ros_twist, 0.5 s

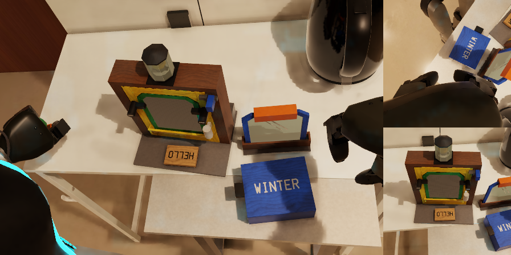R 252 -267 188, -25 25 -93, 74 67 -2, 27, tips -30 66 127, -27 100 122, -56 44 54. L 302 318 75, 58 43 -69, 55 -83 -6, 40, tips 8 60 132, 5 107 135, 43 41 59. Camera 22 -196 708, 44 27 -86, 21 -96 -20

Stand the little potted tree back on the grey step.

right_twist: {linear: {x: 0.000, y: 0.000, z: 0.000}, angular: {x: 0.00, y: 0.00, z: 0.00}}
right_gripper: {position: 0.034}
right_thumb: {thumb_x: 0.000, thumb_y: 0.000, thumb_z: 0.000}
right_index: {index_x: 0.000, index_y: 0.000, index_z: 0.000}
right_middle: {middle_x: 0.000, middle_y: 0.000, middle_z: 0.000}
left_twist: {linear: {x: 0.006, y: 0.017, z: -0.010}, angular: {x: -0.10, y: -0.02, z: 0.07}}
left_gripper: {position: 0.047}
left_thumb: {thumb_x: 0.000, thumb_y: 0.000, thumb_z: 0.000}
left_index: {index_x: 0.000, index_y: 0.000, index_z: 0.000}
left_middle: {middle_x: 0.000, middle_y: 0.000, middle_z: 0.000}
